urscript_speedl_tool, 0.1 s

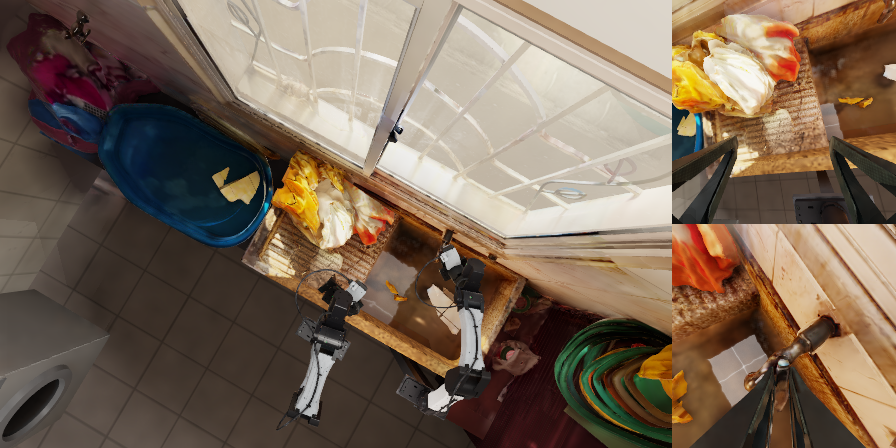R 415 1363 -21, -17 77 61, 87 -18 47, 17. L 28 1229 -126, 18 84 51, 74 23 -63, 96. Camera 1678, 0 100 7, 100 0 0

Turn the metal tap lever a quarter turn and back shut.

speedl(in_tool([0.007, -0.007, -0.001, -0.32, -0.01, 0.53]), a=5) # right
rq_move(255) # right
speedl(in_tool([0.000, 0.000, 0.000, 0.00, 0.00, 0.00]), a=5) # left
rq_move(4) # left
